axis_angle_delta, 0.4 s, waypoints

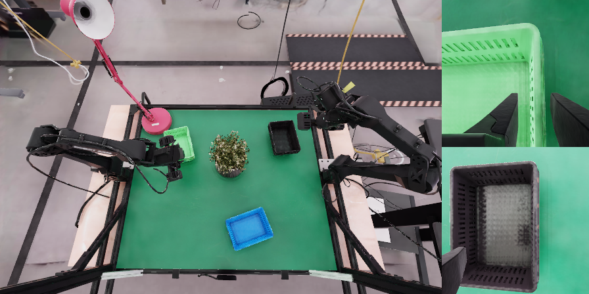R 160 -325 190, 31 23 -92, 10 -97 -21, 78. L 56 192 90, 33 -41 -85, -94 -25 -24, 19. Camera -251 7 922, 40 2 -92, 1 -100 -1

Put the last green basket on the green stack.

right position: 0.0 0.0 0.0; rotation: 0.05 0.08 -1.00 0.1; gripper: 7.9
left position: -1.1 2.1 3.9; rotation: -0.18 0.98 -0.02 2.5; gripper: 6.1
